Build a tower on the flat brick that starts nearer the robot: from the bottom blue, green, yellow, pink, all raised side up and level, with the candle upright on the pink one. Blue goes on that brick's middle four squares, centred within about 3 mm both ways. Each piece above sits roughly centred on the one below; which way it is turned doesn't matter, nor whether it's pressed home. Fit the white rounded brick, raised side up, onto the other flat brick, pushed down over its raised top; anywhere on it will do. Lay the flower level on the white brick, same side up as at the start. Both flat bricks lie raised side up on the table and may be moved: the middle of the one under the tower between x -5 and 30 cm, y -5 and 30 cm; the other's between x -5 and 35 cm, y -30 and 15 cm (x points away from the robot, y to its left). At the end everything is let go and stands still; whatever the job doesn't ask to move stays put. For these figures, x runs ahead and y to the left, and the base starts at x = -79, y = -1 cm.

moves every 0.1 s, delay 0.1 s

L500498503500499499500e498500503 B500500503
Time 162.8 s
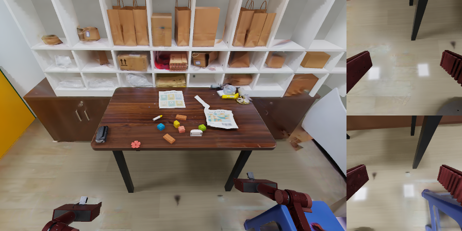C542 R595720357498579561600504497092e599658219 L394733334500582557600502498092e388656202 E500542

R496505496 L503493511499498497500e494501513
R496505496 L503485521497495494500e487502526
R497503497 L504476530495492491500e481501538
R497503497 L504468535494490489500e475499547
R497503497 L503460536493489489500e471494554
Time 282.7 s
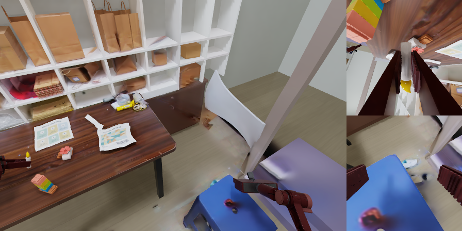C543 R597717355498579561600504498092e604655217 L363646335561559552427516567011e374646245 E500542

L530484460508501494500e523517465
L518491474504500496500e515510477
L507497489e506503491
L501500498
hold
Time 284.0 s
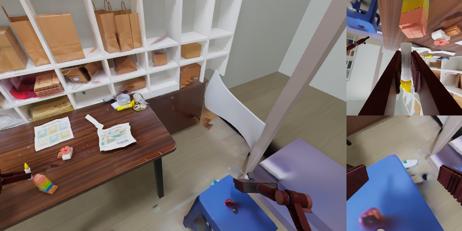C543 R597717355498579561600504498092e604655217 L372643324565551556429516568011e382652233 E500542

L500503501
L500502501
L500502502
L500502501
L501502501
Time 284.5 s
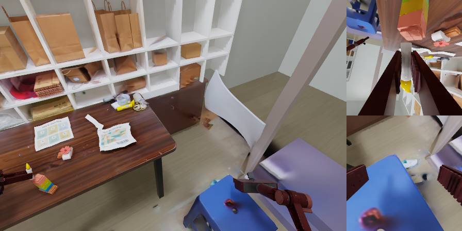C543 R597717355498579561600504498092e604655217 L372645325565551556429516568011e382652233 E500542

hold
L500502501
L500502501
L500502501
L500502501
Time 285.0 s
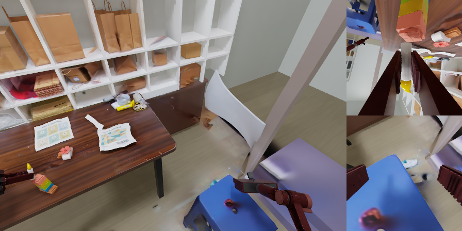C543 R597717355498579561600504498092e604655217 L372646325565551556429516568011e383652233 E500542

L501502501
L501502501
L500502501
hold
hold
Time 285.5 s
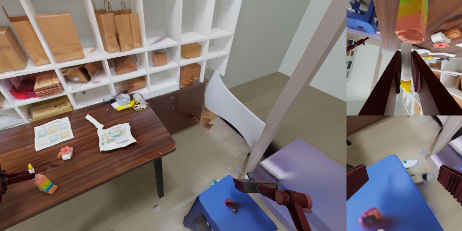C543 R597717355498579561600504498092e604655217 L372647326565551556429516568011e383652233 E500542

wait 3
L500502502
L501503503
L501503502
L500502502
L500502503
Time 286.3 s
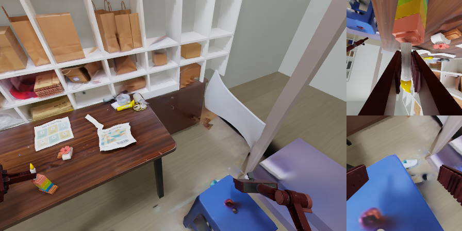C543 R597717355498579561600504498092e604655217 L373648327565551556429516568011e383652233 E500542

L501501503
L501501502
L500501502
L500501502
L500501501501501500500
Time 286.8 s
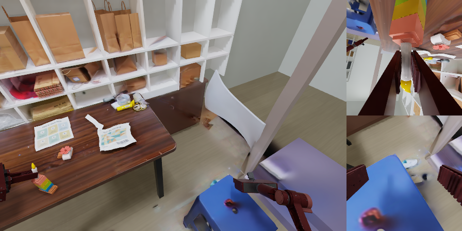C543 R597717355498579561600504498092e604655217 L373649328565552556429516568011e384652233 E500542

L500502501502500500500
hold
L500500500504500499500
L500500499507500498500
L500501498508500497500
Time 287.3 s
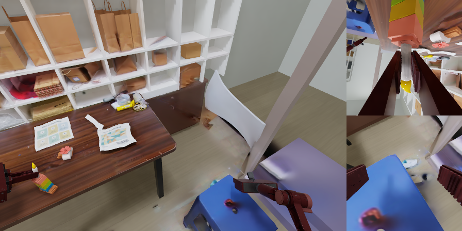C543 R597717355498579561600504498092e604655217 L373649328566547559429512569011e385653232 E500542

L500500498505500498500
L500500498505500498500
L500500498508500498500
L500500498508500497500
L500499498507500498500
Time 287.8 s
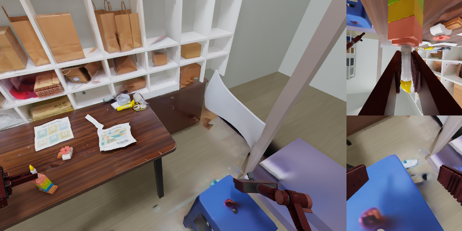C543 R597717355498579561600504498092e604655217 L373649327568536564430505571011e389654230 E500542

L500500499503500499500
hold
hold
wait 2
L499500499506500498500
L499500498511500497500
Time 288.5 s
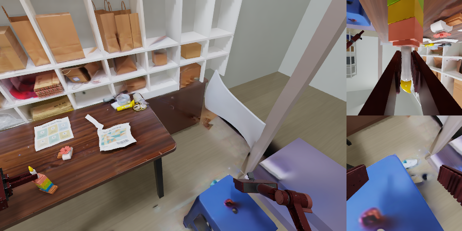C543 R597717355498579561600504498092e604655217 L372649327568531566430502571011e391655229 E500542

L500500499506500497519
L500500500501500499519
L500500500500500500508
hold
hold
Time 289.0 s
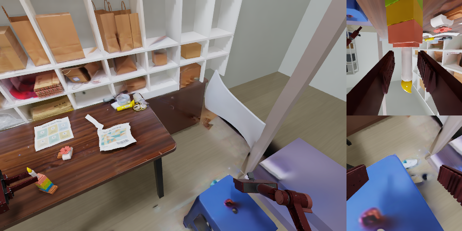C543 R597717355498579561600504498092e604655217 L372649326569525568430500571030e393655228 E500542

hold
L498499498
L496498496
L495497496
L495496496
L496496496
L497497497
L496496496
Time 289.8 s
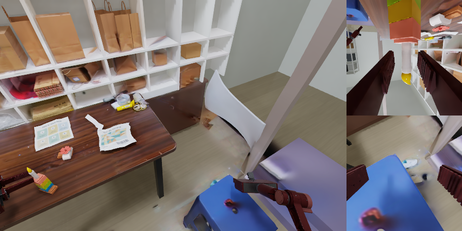C543 R597717355498579561600504498092e604655217 L370648325569525568430500571030e391655228 E500542

L494493494
L494491494
L495491495
L497495498
L499498499
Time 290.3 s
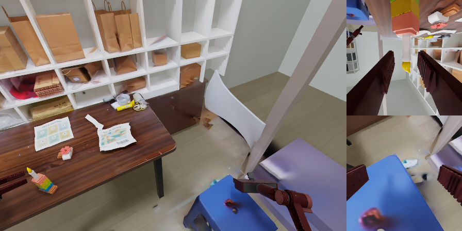C543 R597717355498579561600504498092e604655217 L368644322569525568430500571030e387654227 E500542

hold
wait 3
L481478486e483497500
L451438457e450488498
L448431449e444484497
L474464472e472491497
